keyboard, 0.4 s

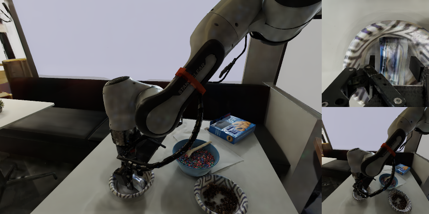R -96 437 390, 6 100 -3, -41 0 -91, 58. Camera 466, -1 39 92, 100 2 0

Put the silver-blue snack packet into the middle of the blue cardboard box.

> a1 x18
